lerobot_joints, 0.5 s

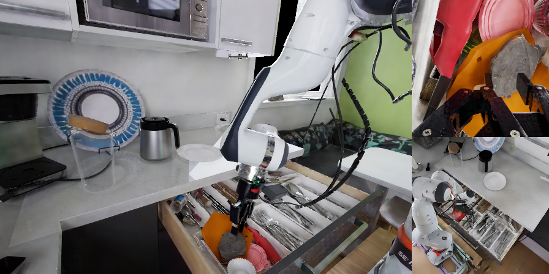R joints 32 19 -7 -146 62 154 -56, 363 188 -98, -13 32 -94, -33 88 34, 36. Camera -33 553 378, 82 -48 -30, -49 -87 4
{"j1.pos": 31.8, "j2.pos": 19.1, "j3.pos": -7.3, "j4.pos": -146.4, "j5.pos": 62.0, "j6.pos": 154.4, "j7.pos": -55.7, "grip.pos": 41}

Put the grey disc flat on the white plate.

{"j1.pos": 30.4, "j2.pos": 22.9, "j3.pos": -5.8, "j4.pos": -144.3, "j5.pos": 65.5, "j6.pos": 155.3, "j7.pos": -60.5, "grip.pos": 42}
